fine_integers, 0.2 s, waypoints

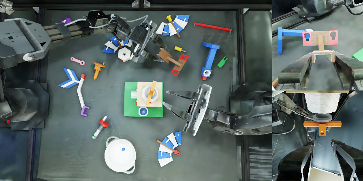R 25 -87 206, 35 94 0, -94 35 0, 27. L 189 -95 92, -46 -86 -22, -86 49 -16, 29. Camera 2 -4 694, 9 2 -100, 1 -100 -2
2536,-8746,20626,-9432,13514,9434,2716,18890,-9457,9155,8380,-16885,8783,2941

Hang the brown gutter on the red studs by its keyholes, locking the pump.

2568,-8792,20640,-9414,13580,9571,2754,18876,-8457,16155,6328,-18005,11933,0
